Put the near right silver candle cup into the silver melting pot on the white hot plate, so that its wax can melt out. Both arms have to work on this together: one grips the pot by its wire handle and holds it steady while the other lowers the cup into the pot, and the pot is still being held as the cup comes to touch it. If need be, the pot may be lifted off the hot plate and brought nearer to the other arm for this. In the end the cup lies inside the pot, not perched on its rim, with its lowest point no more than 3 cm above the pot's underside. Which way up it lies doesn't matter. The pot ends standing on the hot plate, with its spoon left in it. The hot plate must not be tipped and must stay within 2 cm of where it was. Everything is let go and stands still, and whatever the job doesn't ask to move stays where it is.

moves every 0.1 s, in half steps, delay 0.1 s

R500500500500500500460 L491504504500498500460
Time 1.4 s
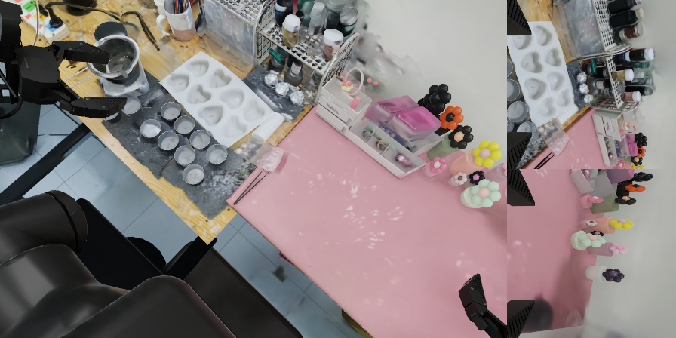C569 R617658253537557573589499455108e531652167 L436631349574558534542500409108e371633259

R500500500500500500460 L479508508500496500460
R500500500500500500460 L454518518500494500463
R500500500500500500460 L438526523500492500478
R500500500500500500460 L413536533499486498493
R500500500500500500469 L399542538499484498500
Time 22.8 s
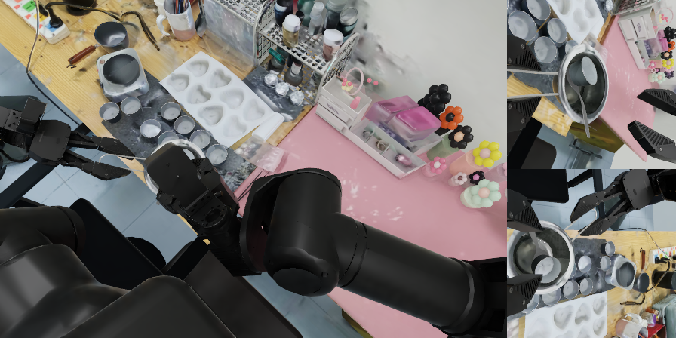C569 R461640301452570552574500568066e566594233 L428661316582557493491500400030e363616240

R500500500500500500540 L459500562500476500490e491488511
R500500500500500500531 L448502567498472501490
R500500500500500500518e501486502 L439500583500466500490
R500500500500500500507e501484502 L434498592500462500490
L432498596500462500490
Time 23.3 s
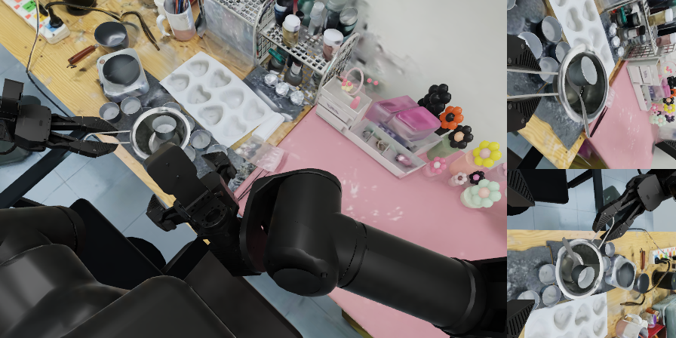C569 R461640301452570552574500568108e566593233 L417661333582557512514499401030e362616243

L432498596501462502490
L433498598503462500490
L432496596502462499490
L432496594500462500490
L434496592500462500490
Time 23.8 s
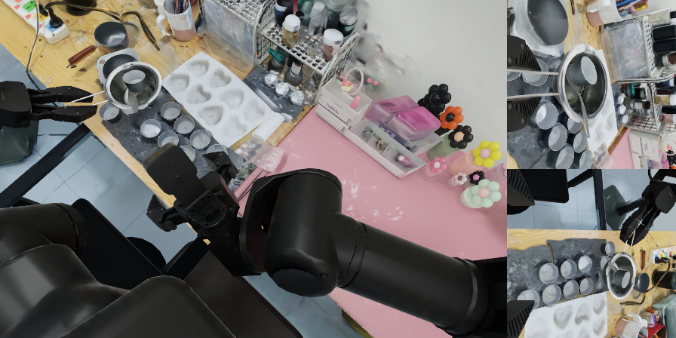C569 R461640301452571552574500568108e566592234 L398661359571557541550500413030e362619250

L444498580502468499490
Re501486502 L452502570502472499490
Re501486502 L466514549500480500490
L479526530500490500490
L491528511
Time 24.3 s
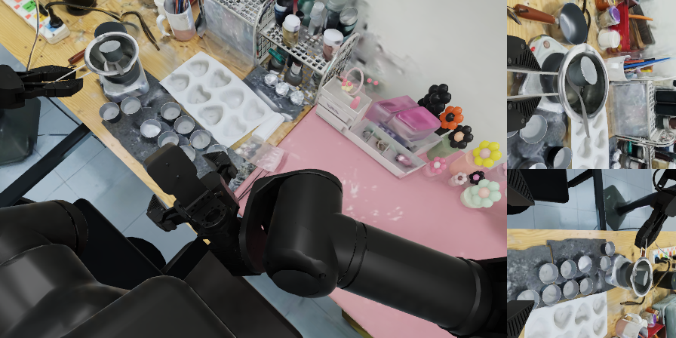C569 R461640301452571552574500568108e567591234 L387664374561557555567500426030e363621256

L496522505
L500514503
L500512503
L500506503
hold
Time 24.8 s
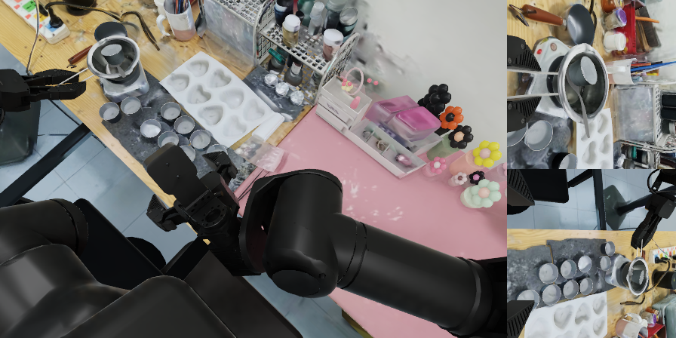C569 R461640301452571552574500568108e567591234 L387667375561557555567500426030e364623257

hold
hold
L499502498500498500540
L499500498500498500540
L499500498500500500540
L499498498500500500540
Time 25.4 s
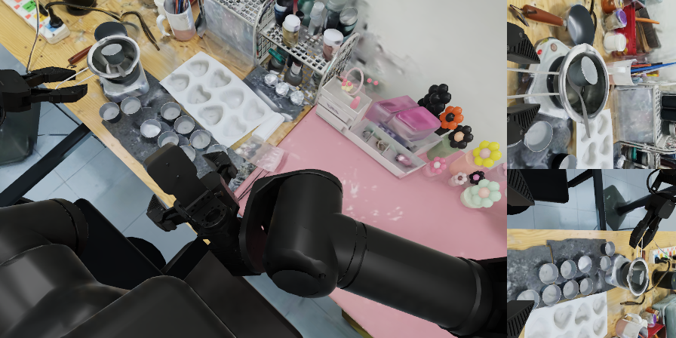C569 R461640301452571552574500568108e567591234 L387668375561557556568500426065e364623256

L494490495500500500540
L490480490500500500534
L479458481500500500521
L470440472500500500509
L465430469
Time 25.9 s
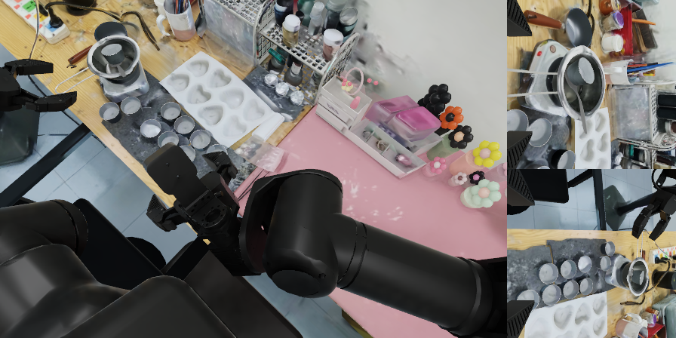C569 R461640301452571552574500568108e567591234 L383660372561557555567500426109e363620254

L464430467
L472448476
L481466484
L494484492
L498494497
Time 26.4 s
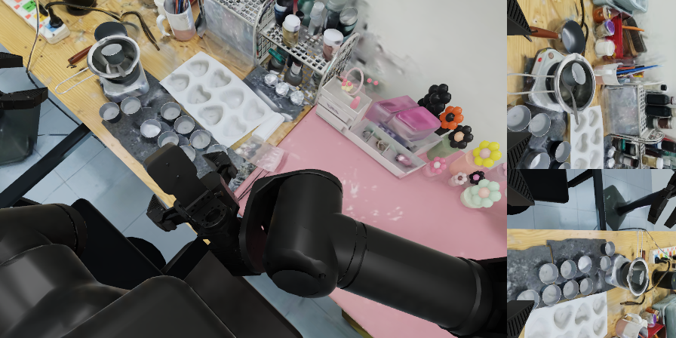C569 R461640301452571552574500568108e567591234 L378649367560557556568500426109e361615250

hold
hold
hold
hold
hold
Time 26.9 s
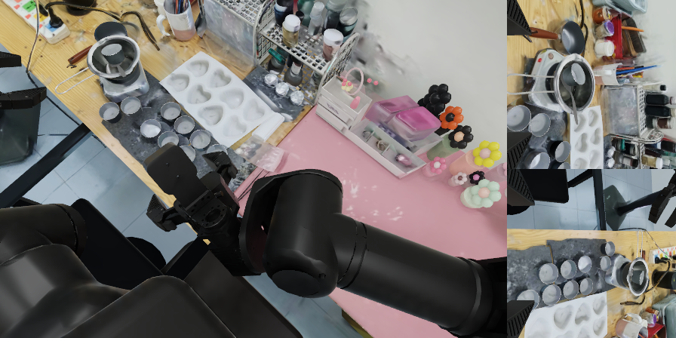C569 R461640301452571552574500568108e567591234 L378649367561557556568500426109e360615249

hold
hold
hold
hold
hold
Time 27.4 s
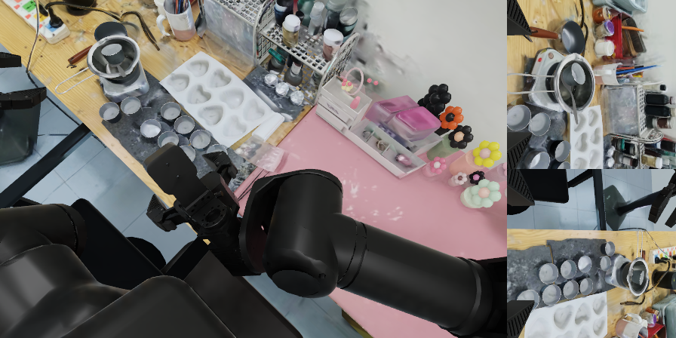C569 R461640301452571552574500568108e567591234 L378649366561557556568500426109e360615249

hold
hold
